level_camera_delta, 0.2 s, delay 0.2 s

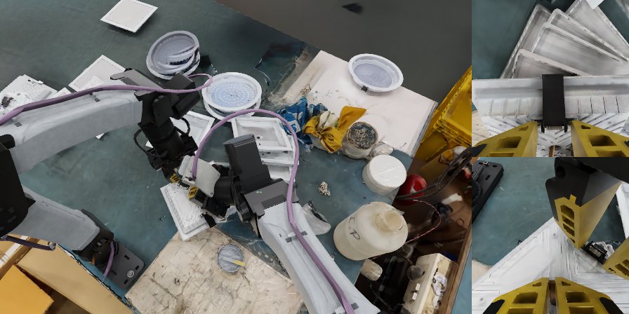R -90 582 208, -75 63 21, 28 1 96, 4. L -116 594 256, 22 95 -24, 87 -9 48, 24. Camera 689, 0 89 45, 100 0 0

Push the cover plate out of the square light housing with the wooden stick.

R506511502499502496496 L500501502501500501476
